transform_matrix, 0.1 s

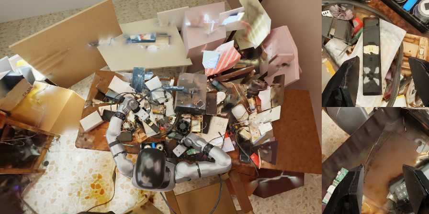R 135 -145 77, -20 24 -95, 70 72 3, 44. L 287 84 121, -39 -46 -80, -77 64 1, 58. Camera 63 -17 1096, 31 1 -95, 6 -100 1
right matrix: -0.687 0.698 -0.204 0.135 0.656 0.715 0.242 -0.145 0.314 0.032 -0.949 0.077; gripper: 0.044
left matrix: -0.510 -0.766 -0.392 0.287 -0.614 0.643 -0.457 0.084 0.603 0.007 -0.798 0.121; gripper: 0.058

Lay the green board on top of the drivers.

right matrix: -0.550 0.813 -0.189 0.127 0.758 0.581 0.295 -0.178 0.350 0.019 -0.937 0.071; gripper: 0.046
left matrix: -0.511 -0.765 -0.393 0.287 -0.614 0.644 -0.456 0.084 0.602 0.008 -0.798 0.121
